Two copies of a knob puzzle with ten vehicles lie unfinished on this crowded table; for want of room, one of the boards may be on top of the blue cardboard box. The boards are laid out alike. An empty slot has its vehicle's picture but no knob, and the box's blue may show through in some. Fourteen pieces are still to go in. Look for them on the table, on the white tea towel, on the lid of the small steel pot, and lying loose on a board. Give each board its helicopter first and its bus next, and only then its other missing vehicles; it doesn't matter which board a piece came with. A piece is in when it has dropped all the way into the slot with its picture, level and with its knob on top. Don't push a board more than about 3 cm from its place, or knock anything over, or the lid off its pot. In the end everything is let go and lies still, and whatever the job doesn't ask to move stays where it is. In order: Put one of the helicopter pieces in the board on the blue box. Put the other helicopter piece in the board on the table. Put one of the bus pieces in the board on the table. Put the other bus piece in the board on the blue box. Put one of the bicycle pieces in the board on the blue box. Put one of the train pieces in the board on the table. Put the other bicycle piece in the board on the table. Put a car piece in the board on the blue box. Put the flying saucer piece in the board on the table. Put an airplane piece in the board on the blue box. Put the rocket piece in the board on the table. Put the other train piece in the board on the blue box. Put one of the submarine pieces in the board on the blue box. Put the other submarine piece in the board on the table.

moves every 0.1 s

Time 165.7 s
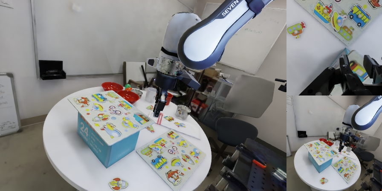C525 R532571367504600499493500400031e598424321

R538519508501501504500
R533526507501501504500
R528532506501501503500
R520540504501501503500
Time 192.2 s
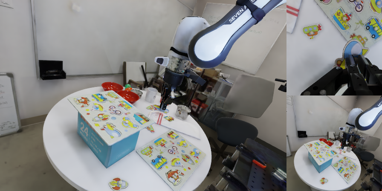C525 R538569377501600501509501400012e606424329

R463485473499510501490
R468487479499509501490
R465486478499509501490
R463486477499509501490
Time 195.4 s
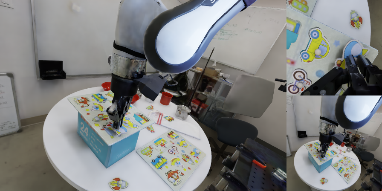C525 R497572338503600499468500405012e585432321

R484509504501503503490
R484508504501503503490
R486507502
R491506501
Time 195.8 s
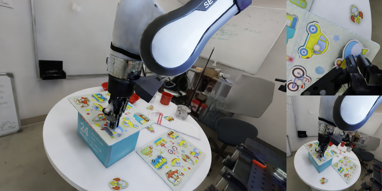C525 R494573339501600500466500406012e583434322

R495504501
R498501501
hold
R501498500
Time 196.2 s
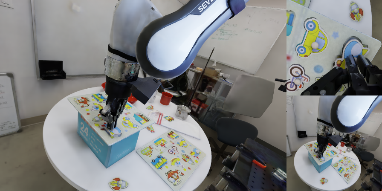C525 R492574339500600500466500406012e582435322

R502498499
R502498499
R502498499
R502498499
R502498499
R502498499
R502498499
R502498499
R502498499
R502498499
R503498499
R503499499
R503499499
R502500499
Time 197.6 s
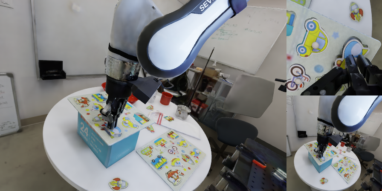C525 R493574339500600500466500406012e582435322

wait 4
R499503500
R498506500
R498506500
R498506500
R498507501
R497507501
R497507501
R497507501
R497507501
R496508501
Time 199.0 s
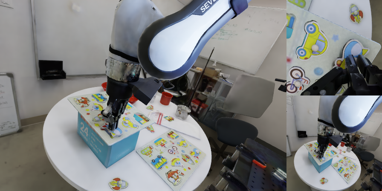C525 R494575339501600499466500406012e582435322

R496508501
R495508502
R494507503
R494506503
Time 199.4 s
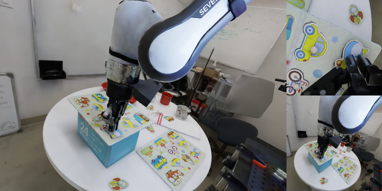C525 R494576338501600499466500406012e582435322

R494506503
R494505503
R494505503
R494505503
R494504504
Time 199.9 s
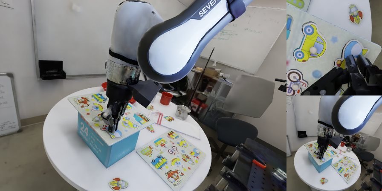C525 R494576338501600499466499406012e582435322

R495504504
R496504503
R497503502
R498502501
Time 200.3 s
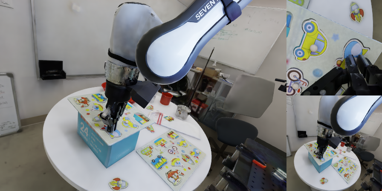C525 R493577339500600499466499406012e581436323

hold
hold
hold
hold
hold
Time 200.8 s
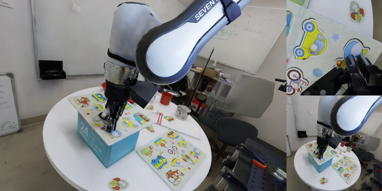C525 R492577339500600500466500406012e581436322

R500500500500500499519
R500500500500500499519
R500500500500500499519
R501500500500500499509
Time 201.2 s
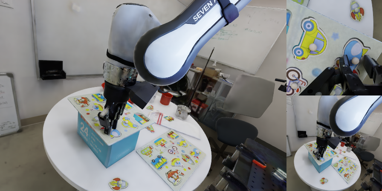C525 R492578339500600500466500406031e580437323

R502498500
R503498500
R503498499
R503498499
R503498499
R503498500
R503498500
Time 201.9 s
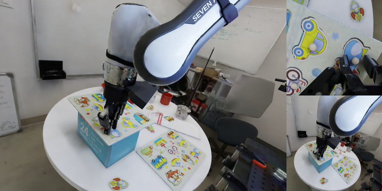C525 R492578339501600500466500406031e580437322

R502491500
R502485500
R508475493501503500500
R514467486501507501500
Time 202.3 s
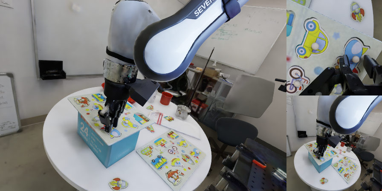C525 R492575339501600500464501407031e581435321

R526471475501511501500
R536477466500514501500
R539484464500514501500
R537501467500515502500
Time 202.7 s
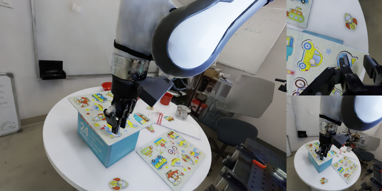C525 R500570332503600502453504412031e586429316

R532515472500517504500
R526522479500516505500
R520532486500516505500
R514538491500516505500
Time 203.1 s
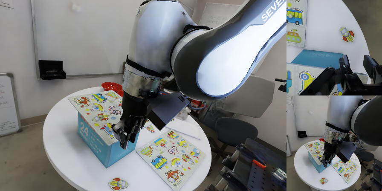C525 R508576325503600503439504421031e586428313

R508540494501515504500
R504546495501515504500
R501550496501515504500
R499547497500514504500
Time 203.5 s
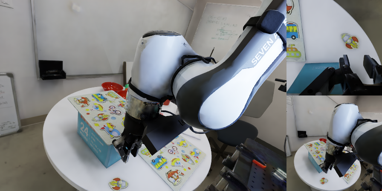C525 R511588324502600504427504432031e580433312

R497549499500515504500
R494550501500516505500
R492547502501515505500
R491545501500514504500
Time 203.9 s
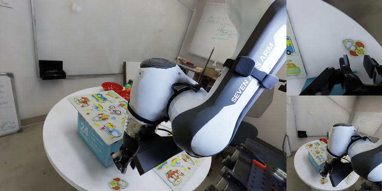C525 R512601324501600505418504443031e572441311

R491541500500513504500
R490535500500512504500
R491530501500511504500
R492523501500508504500
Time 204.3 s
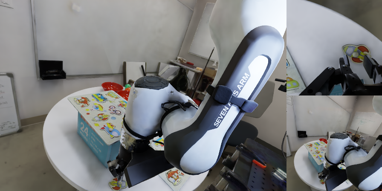C525 R511610324501600506412504452031e566449309

R493519501500507504500
R493517501499506504500
R494515501499506504500
R494515501499505504500
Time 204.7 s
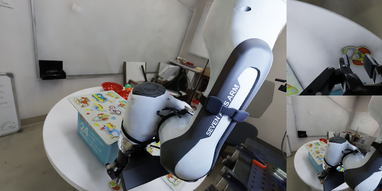C525 R511614325501600506410504457031e563452309

R495515500500505504500
R495515500500505504500
R495513499500505503500
R495510499499503503500
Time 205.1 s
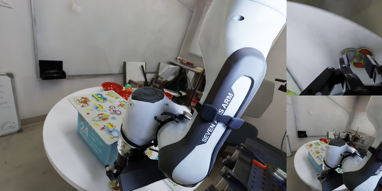C525 R511617325501600507409503459031e562454308

R495507500499502503500
R496505501499502503500
R497505500499502503500
R497505500499502503500
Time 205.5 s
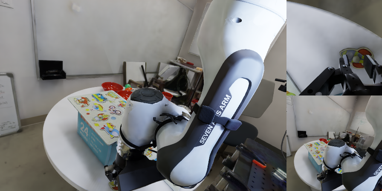C525 R510617325500600507408503461031e562455308

R498505500499501503500
R499504499
hold
hold
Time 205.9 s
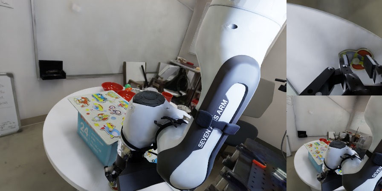C525 R510619325498600506408501462031e561456308

hold
R500498500
R500498500
R500498500
